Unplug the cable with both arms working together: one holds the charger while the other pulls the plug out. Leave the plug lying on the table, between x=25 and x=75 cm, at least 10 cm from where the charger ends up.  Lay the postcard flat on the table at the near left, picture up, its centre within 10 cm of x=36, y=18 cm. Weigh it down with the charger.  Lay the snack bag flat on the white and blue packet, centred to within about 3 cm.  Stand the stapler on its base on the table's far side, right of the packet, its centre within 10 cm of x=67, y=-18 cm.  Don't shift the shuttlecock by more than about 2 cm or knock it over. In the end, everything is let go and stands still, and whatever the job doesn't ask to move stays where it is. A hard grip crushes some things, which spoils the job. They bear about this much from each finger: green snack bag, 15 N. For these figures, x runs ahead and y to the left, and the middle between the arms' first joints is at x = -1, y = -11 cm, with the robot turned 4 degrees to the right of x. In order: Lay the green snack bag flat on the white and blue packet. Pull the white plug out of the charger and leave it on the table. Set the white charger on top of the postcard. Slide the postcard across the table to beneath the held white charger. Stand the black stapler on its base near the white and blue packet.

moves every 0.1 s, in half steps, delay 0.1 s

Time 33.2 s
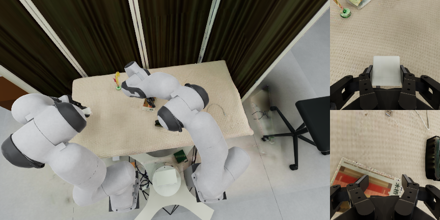C566 R478769381536587467511461408062e517649321 L373748358549585521540500408045e413617287

R441506451
R445504453
R447504455
R444504455
R443506453
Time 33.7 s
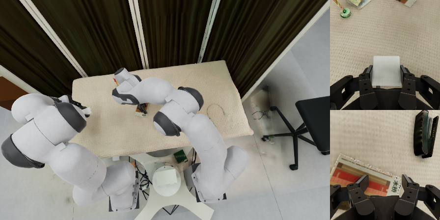C566 R464769369536588467511461408062e512649317 L373748358549585521540500408045e413617287

R443506453
R444506455
R443506453
R444504455
R444504455
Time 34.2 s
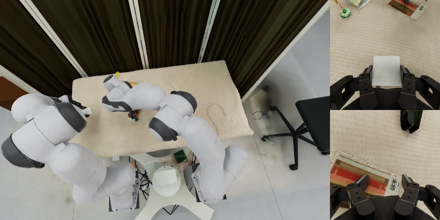C566 R450769358536588468511461408062e507651313 L373748358549585521540500408045e413617287

R442504456
R442506456
R443506453
R443506453
R443504453
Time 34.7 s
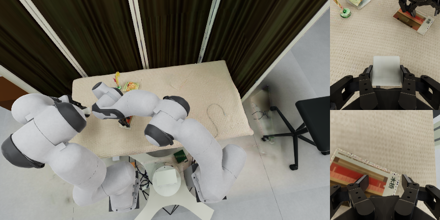C566 R436769346536588468511462408062e501655310 L373748358549585521540500408045e413617287

R442504456
R445504456
R465506474
R470502477
R472500479
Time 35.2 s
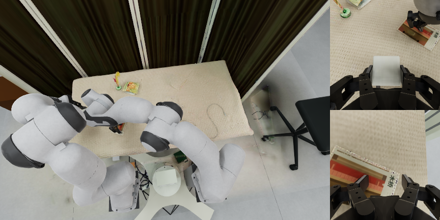C566 R424769337536588468511462408062e496661306 L373748358549585521540500408045e413617287

R464498472
R478500481
R487478490
R491450494
R492456493
